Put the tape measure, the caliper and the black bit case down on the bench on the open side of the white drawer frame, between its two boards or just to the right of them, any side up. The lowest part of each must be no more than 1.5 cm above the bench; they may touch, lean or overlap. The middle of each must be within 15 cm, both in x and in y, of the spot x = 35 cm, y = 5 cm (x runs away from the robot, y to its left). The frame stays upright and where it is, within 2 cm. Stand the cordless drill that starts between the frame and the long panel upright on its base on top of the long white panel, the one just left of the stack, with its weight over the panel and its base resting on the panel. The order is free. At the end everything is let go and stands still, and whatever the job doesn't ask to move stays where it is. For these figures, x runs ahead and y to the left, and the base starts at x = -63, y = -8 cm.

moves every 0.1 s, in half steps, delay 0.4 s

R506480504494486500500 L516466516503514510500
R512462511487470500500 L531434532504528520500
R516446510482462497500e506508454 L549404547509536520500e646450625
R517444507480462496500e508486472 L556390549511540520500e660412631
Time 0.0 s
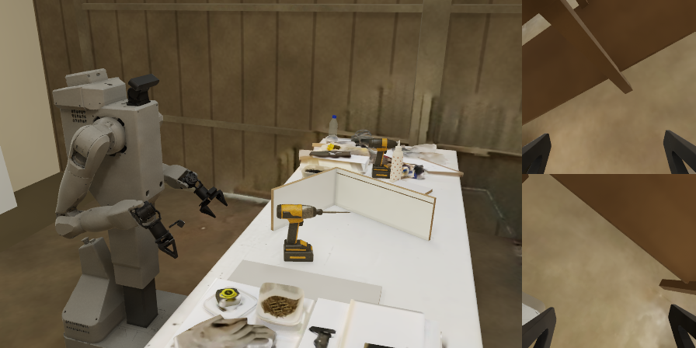C520 R413737657554583484523467408089e290726709 L449741772571566475440539430089e324710850 E500536

R519446515484466497500 L549388547509546529500e677376644
R516444516485466499500 L553378554510550532500e700338656
R514442512483464499500e511504417 L563372564513554534500e712318656
R518440509482462497500e521512409 L570364572514558537500e721296651
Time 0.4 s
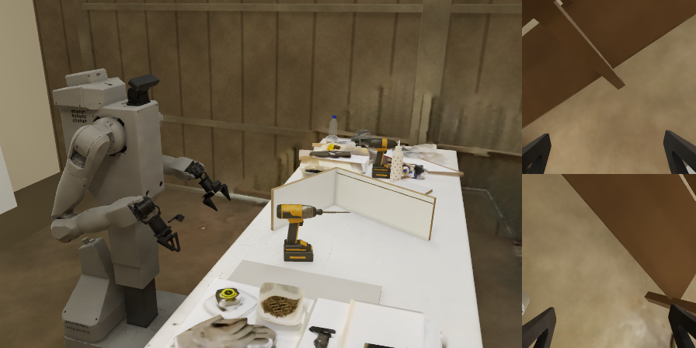C520 R414730658557581487540459418089e289726700 L453733776561573468428533439089e335706861 E500536

R515464508491476497500 L557380559512550532500e690316626
R513472506491478499500 L565364565514556536500e696288617
R506484511494486500500 L556378551512548530500e667312595
R509472508489478499500 L561372560511552534500e669296582
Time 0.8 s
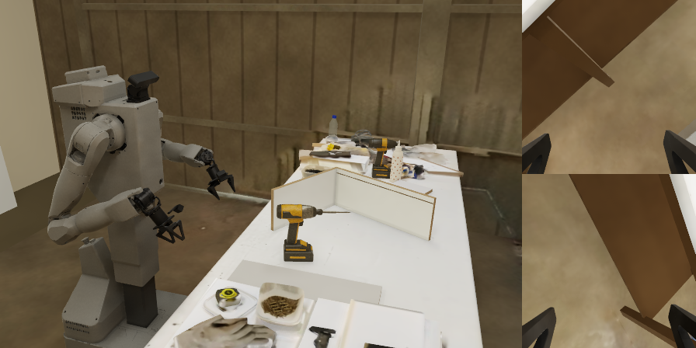C520 R417720660560580492558450435089e290724691 L457722781547579461416526452089e352693875 E500536

R514458510487470498500e520494414 L571370570512558538500e669290567
R511468509491478499500e513492422 L559390559510548532500e638324550
R512466505487476498500 L566388567511552534500e640326537
R511464513485468501500 L572394573512540530500e621350524
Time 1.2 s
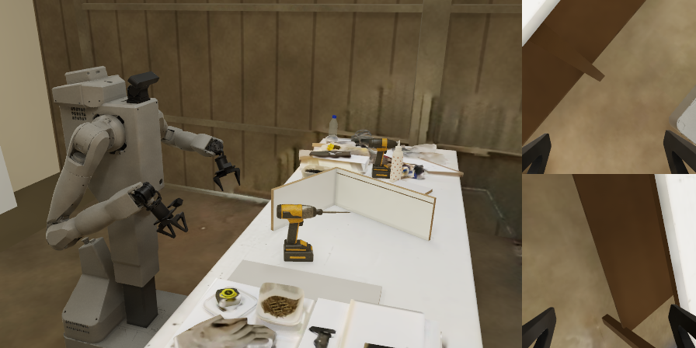C520 R419714661561579496566446448089e293725679 L462714787533584457408519466089e367679886 E500536

R513456515485466499500 L578404580514528525500e601376514
R514464504489478497500e522480417 L565426565512516517500e573410506
R513468506489476497500e520472407 L562446562512504511500e551440500
R511464507485470499500 L554472556511494507500
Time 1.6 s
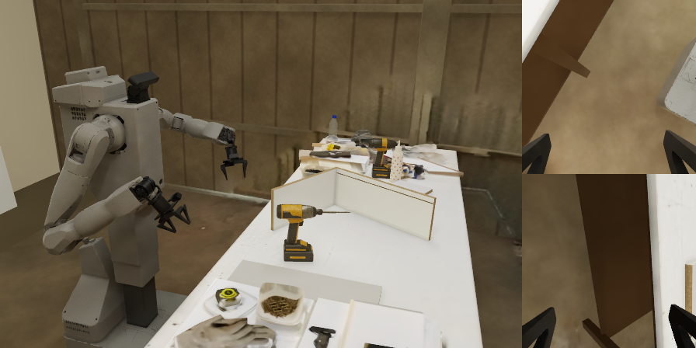C520 R421707663562579501574443465089e297724665 L468704794514589456402507484089e381661892 E500536

R508474504487478500500 L529494537506494504500
R513470506489478497500e527468422 L529494539505494503500
R513468515487468500500e532454403 L539490550508492504500
R514460510481460500500e541442388 L551490561510490505500
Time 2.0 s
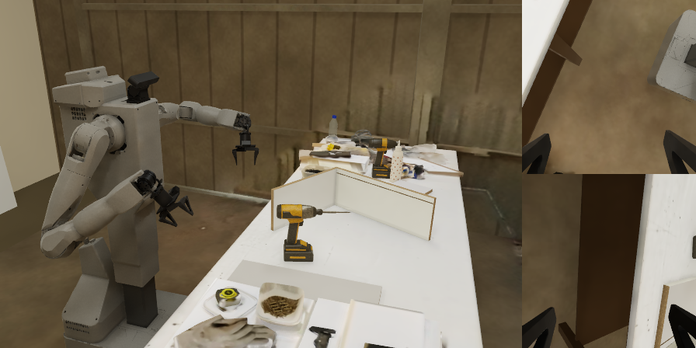C520 R423700664562578506578440485089e301720650 L480691805502592461400498492089e394646893 E500536

R520450502478462497500e552438395 L556492562509490503500
R520456502478464497500 L550494557509492503500
R517464507480464498500 L547498560508492506500
R520466508483466499500e545436424 L547498560508492506500
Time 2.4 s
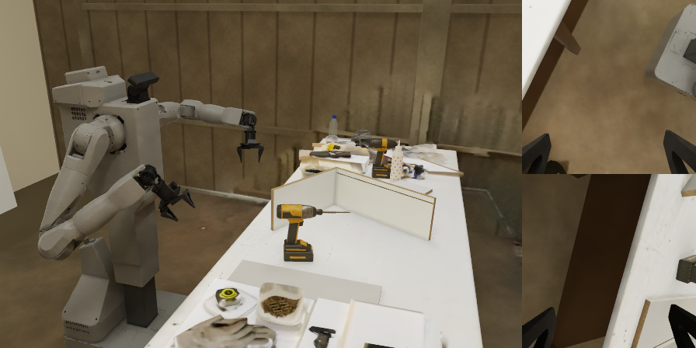C520 R425692667560579513578439508089e308713634 L487690815500594466401495485089e397643893 E500536

R520468508483466499500e542424417 L549498560510492505500
R518468503479462499500e543418419 L546498559510492505500
R521464500478462497500 L546498559508492506500
R521466501481466500500 L548496558508490506500
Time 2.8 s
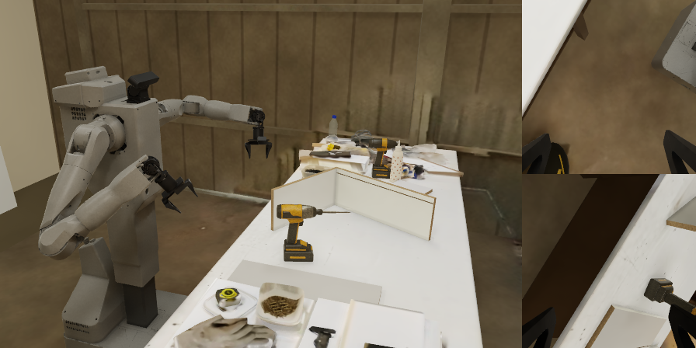C520 R428684669559579517573439532089e316703620 L496688825500595470402493479089e401637892 E500536

R521470508482468504500e561440455 L546498559508492506500
R522470510480468509500e573430453 L546498559508492506500
R522468503475466512500e587424457 L546498559508492506500
R527464506471462514500e605428466 L547498560510492505500e542444474
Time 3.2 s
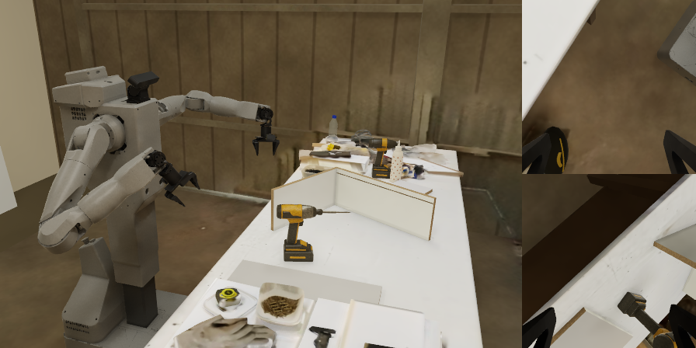C520 R431678671553582522559446560089e326689606 L507688838498597476405491472089e407629890 E500536

R531462511468458517500e618428474 L546498559510492505500e545440471
R533460512464452520500e630424479 L555486558509492503500
R536458514463448521500e639416482 L562476554509492501500
R541456516459444522500e643396481 L553490554510492505500
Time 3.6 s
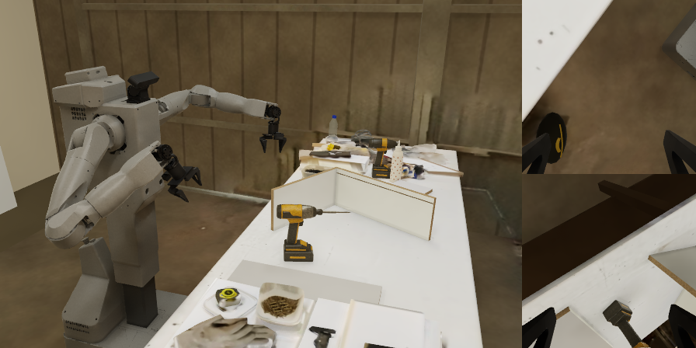C520 R433675673547586522552453571089e334683602 L515688848496598480406489466089e413622887 E500536

R544456517455440523500e646366476 L544502557511492507500
R538460513460448519500e622366473 L525506538508496504500e534472468
R540462512459446522500e620350474 L523502532505496503500e533472466
R539462510459446522500e615336473 L529490531505496503500
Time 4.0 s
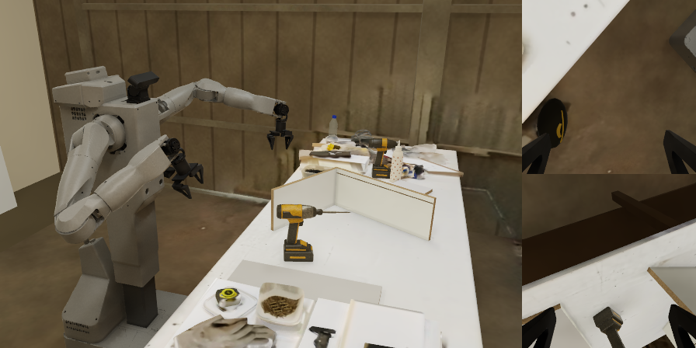C520 R435673674538591519544464582089e345677599 L525686860494599485409489460089e422612881 E500536

R539464509459448522500e610332477 L538484534507496502500
R535468505462454519500e591338477 L522494516
R535470503464456518500e587344482 L511504515503498503500
R532472500465460516500e579350485 L510502518e521486474
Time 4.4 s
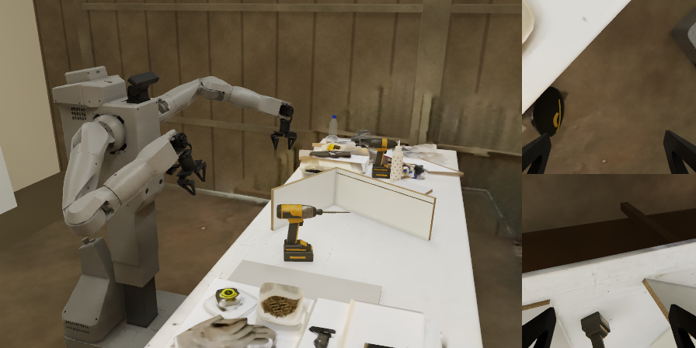C520 R437671677530594516534474590089e354669597 L529689869491599489412487455089e429608874 E500536

R531474498467464515500e570356488 L514500523503496501500e524484471
R528476497471468514500e562364490 L519492515
R526478496475470512500e553374493 L520486504502500499500
R524480496476474510500e547382495 L514494506
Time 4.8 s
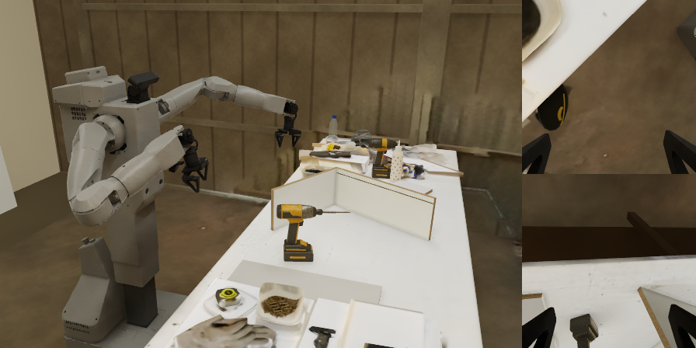C520 R439669678524596512523482596089e361659596 L534687872490599491413487453089e435607869 E500536

R522482495480478509500e539390496 L508502512503500503500
R518484498482480508500e533400498 L508502512e520494477
R516486497487486504500e523412499 L505500509e515488481
R514488498490490503500e516436499 L506494500
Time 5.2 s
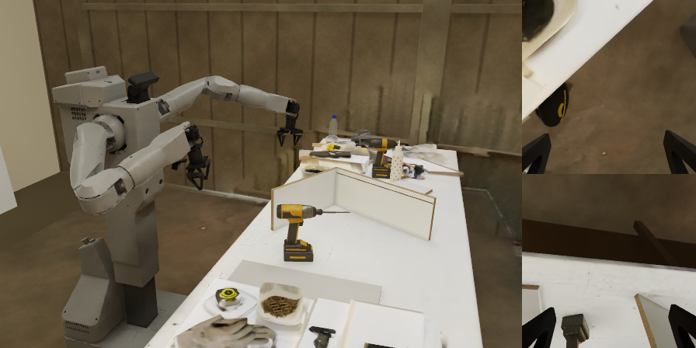C520 R441668679518598506514491599089e367649595 L537686875491599492413488451089e438605865 E500536

R510488497494496502500e510460499 L506492494
R508490499 L503496497
R503498503
R501506502
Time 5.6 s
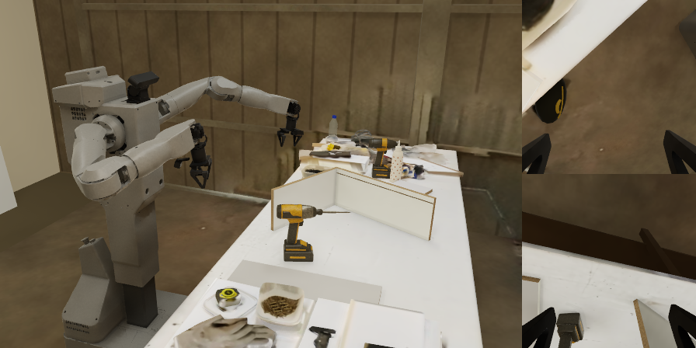C520 R443667679514599501505499600089e371638594 L537688878488599493414486450089e441605862 E500536

R501508502
R501508502
R501506502
R501504502
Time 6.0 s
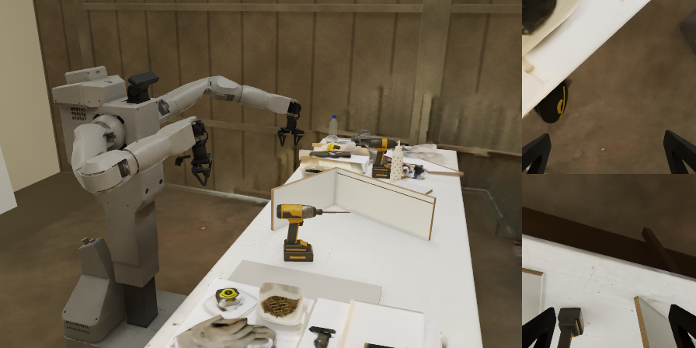C520 R444665678515599499504500600089e372633594 L538687878488599494414487451089e441605861 E500536

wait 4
B505500501
B510499501
B515498500
B519498500
B520498500
B520497500
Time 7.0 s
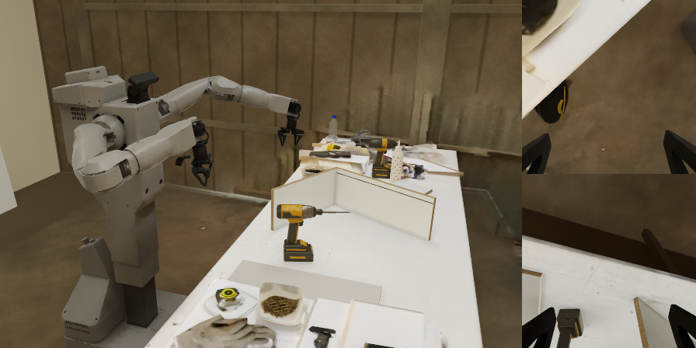C520 R444665679514599499504500600089e373633594 L538687878489599494414487451089e442605861 E500536

B520497500
B520497500
B520497500
B520497500
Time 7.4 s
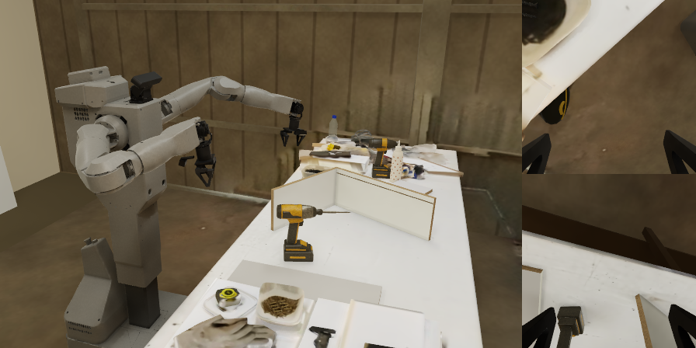C520 R448665677514599499504500600089e377633593 L542687876489599494414487451089e446605859 E500536

B520497500
B520497500
B520497500
B520498500
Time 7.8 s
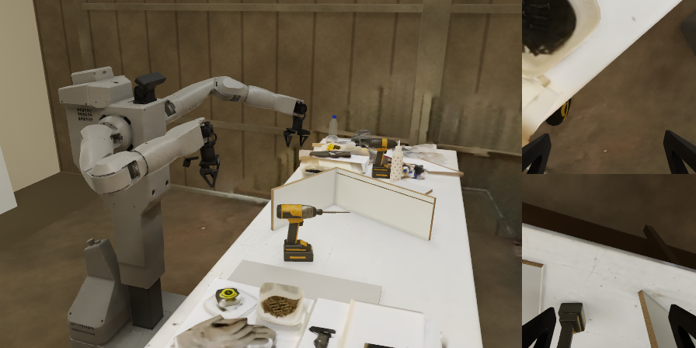C520 R453665675514599499504500600089e381633591 L547687874489599494414487451089e450605857 E500536

B520498500
B520498500
B520497500
B520497500
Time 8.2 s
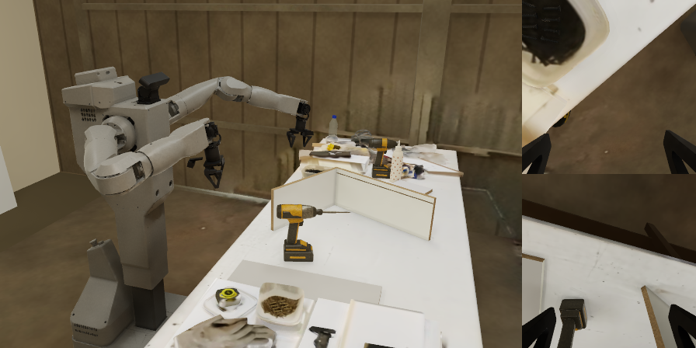C520 R457665673514599499504500600089e385633589 L551687872489599494414487451089e454605856 E500536

B520497500
B520497500
B520497500
B520497500
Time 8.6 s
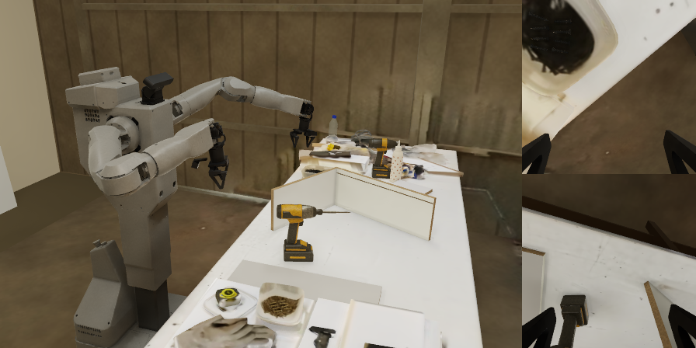C520 R461665671514599499504500600089e390633587 L555687870489599494414487451089e459605854 E500536

B520497500
B520497500
B520497500
B520497500
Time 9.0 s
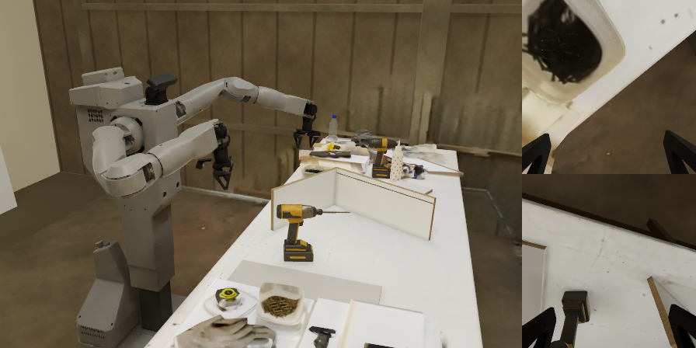C520 R466665669514599499504500600089e394633585 L560687868489599494414487451089e463605852 E500536

B520497500
B520497500
B520497500
B520497500
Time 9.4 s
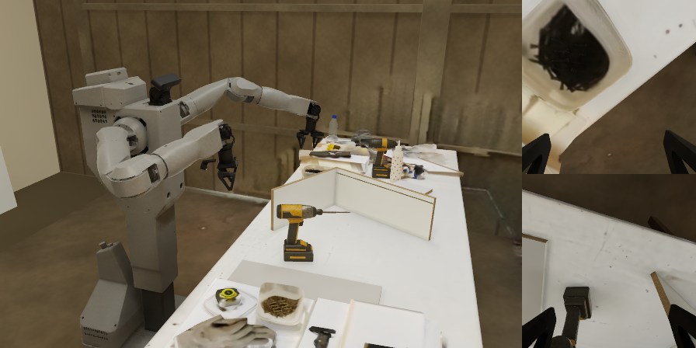C520 R470665667514599499504500600089e399633583 L564687866489599494414487451089e468605850 E500536

B520497500
B520498500
B520498500
B520498500
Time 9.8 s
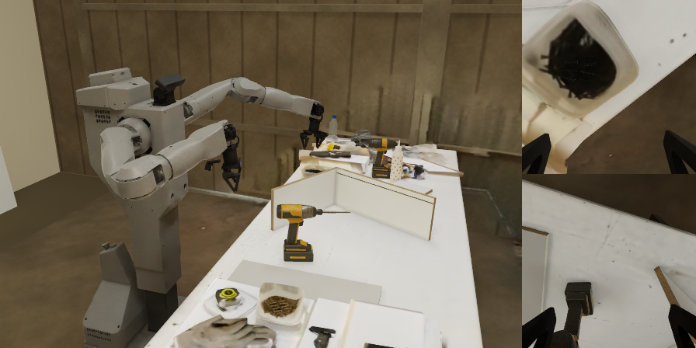C520 R475665665514599499504500600089e403633581 L569687864489599494414487451089e472605848 E500536

B520497500
B520497500
B520497500
B520497500
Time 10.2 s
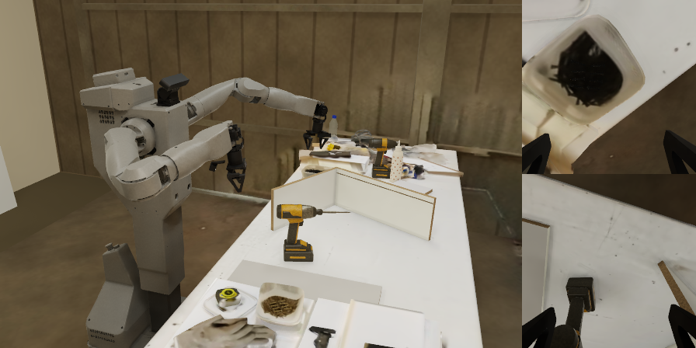C520 R479665663514599499504500600089e408633579 L573687862489599494414487451089e477605846 E500536

B520497500
B520497500
B520497500
B520497500
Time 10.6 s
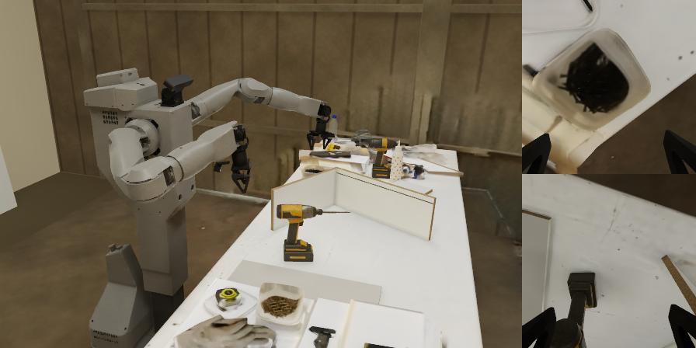C520 R484665661514599499504500600089e412633577 L578687860489599494414487451089e481605844 E500536

B520497500
B520497500
B520497500
B520497500
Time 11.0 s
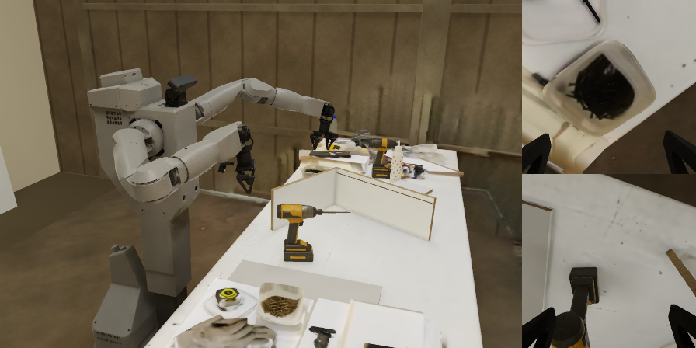C520 R488665659514599499504500600089e417633575 L582687858489599494414487451089e486605842 E500536

B520497500
B520497500
B520498500
B520498500
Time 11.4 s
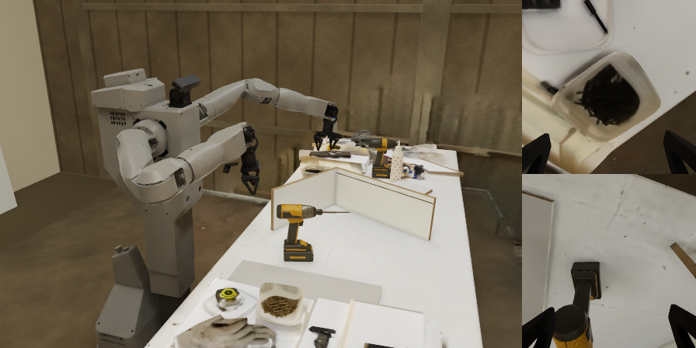C520 R493665657514599499504500600089e421633573 L587687856489599494414487451089e490605840 E500536

B520498500
B520497500
B520497500
B520497500
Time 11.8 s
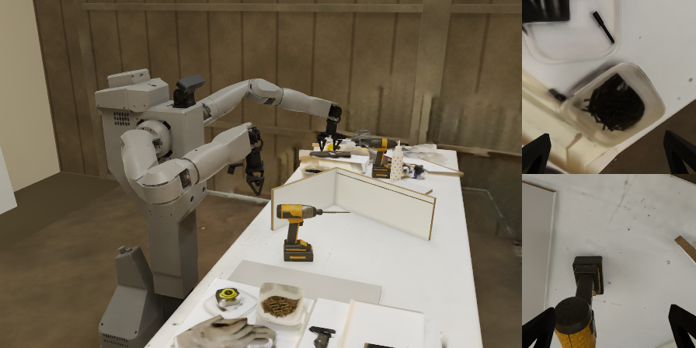C520 R497665655514599499504500600089e426633571 L591687854489599494414487451089e495605838 E500536

B520497500
B520497500
B520497500
B520497500
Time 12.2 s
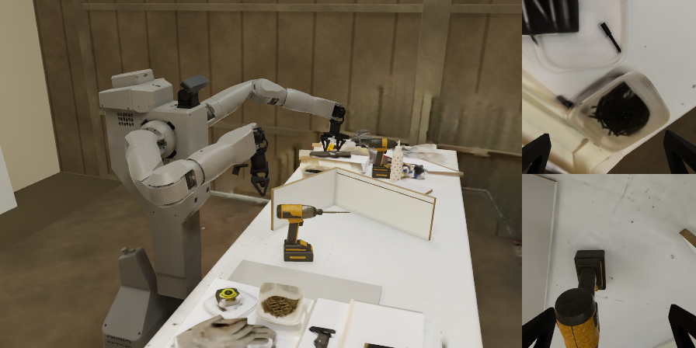C520 R502665653514599499504500600089e430633569 L596687852489599494414487451089e499605836 E500536

B520497500
B520497500
B520497500
B520497500
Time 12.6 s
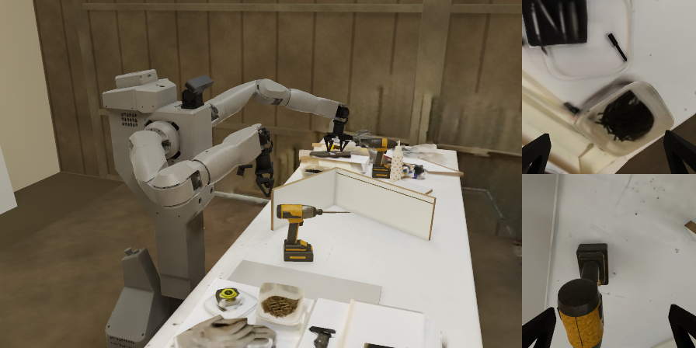C520 R506665651514599499504500600089e435633567 L600687850489599494414487451089e504605834 E500536

B520497500
B520497500
B520497500
B520497500
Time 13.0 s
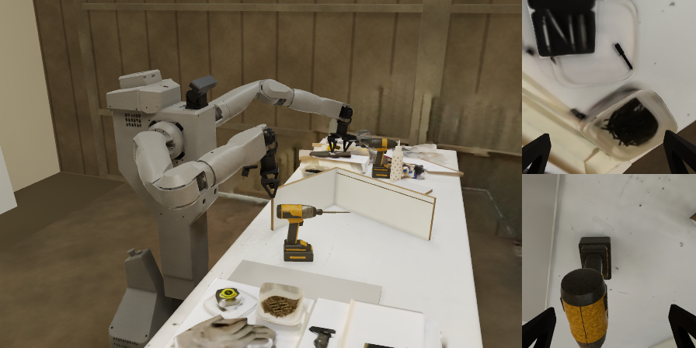C520 R511665649514599499504500600089e439633565 L605687848489599494414487451089e508605832 E500536

B520498500
B520498500
B520498500
B520497500
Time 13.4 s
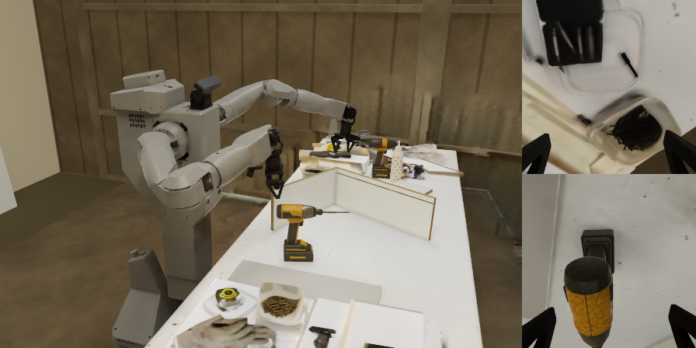C520 R516665647514599499504500600089e444633563 L610687846489599494414487451089e513605830 E500536

B520497500
B520497500
B520497500
B520497500
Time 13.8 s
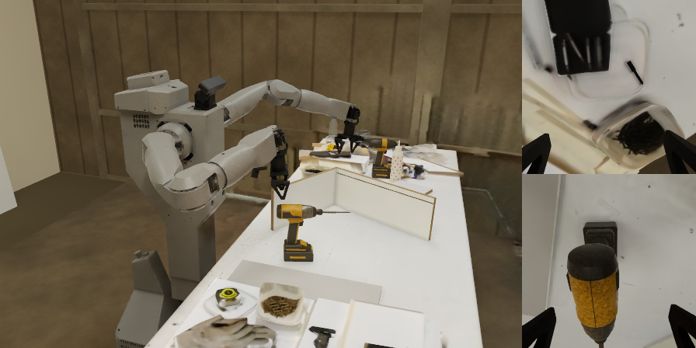C520 R520665646514599499504500600089e448633561 L614687844489599494414487451089e517605828 E500536

B520497500
B520497500
B515498500
B510498500
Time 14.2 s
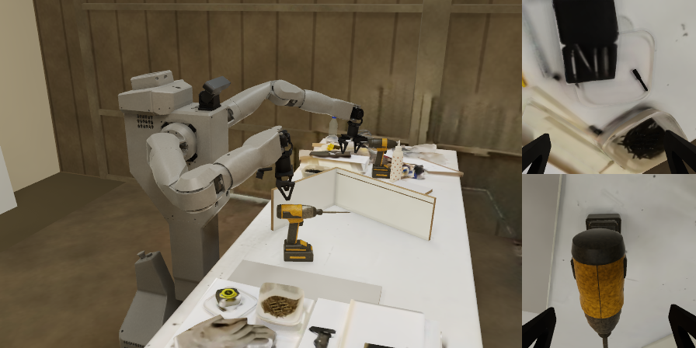C520 R524665643514599499504500600089e453633559 L618687842489599494414487451089e522605826 E500536

B506499500
hold
hold
hold
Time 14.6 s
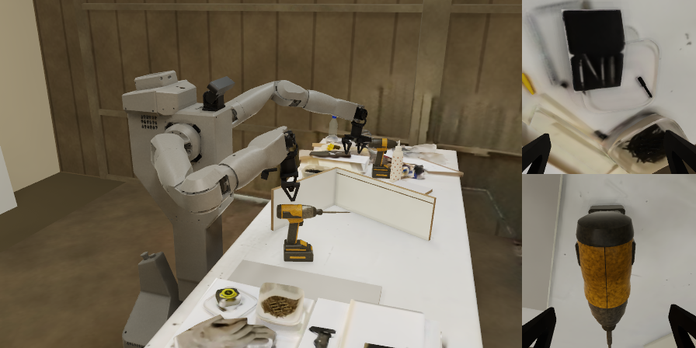C520 R528665642514599499504500600089e457633557 L622687840489599494414487451089e526605824 E500536

hold
R510528497499498498500
R521552493
R515572495
R508576498e492506496
R501566502e492492496
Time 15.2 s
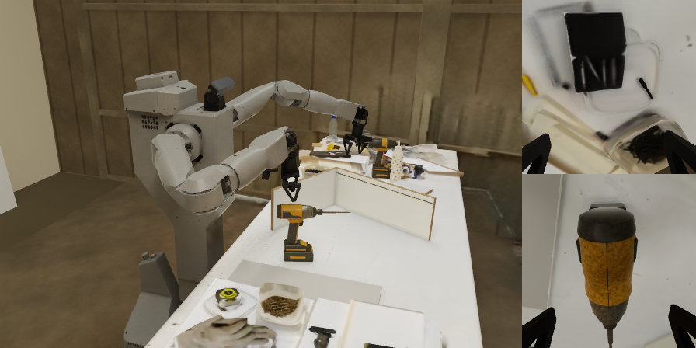C520 R529666641515599499504500600089e457634557 L623687840489599494414487451089e527605824 E500536

R503542497
R511510494
R503506497501500497460
R502502499502500499460e497490497
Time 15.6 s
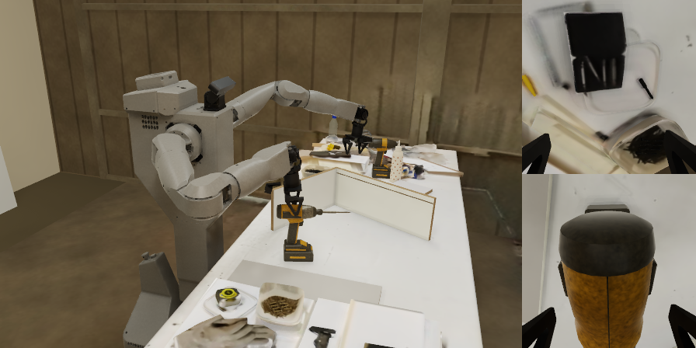C520 R531681641512599500503500600089e457638557 L623687840489599494414487451089e527605824 E500536

R501500497500500500466e499488498
R502496499500500500486
R502496499499502498487
R502500499500502500487
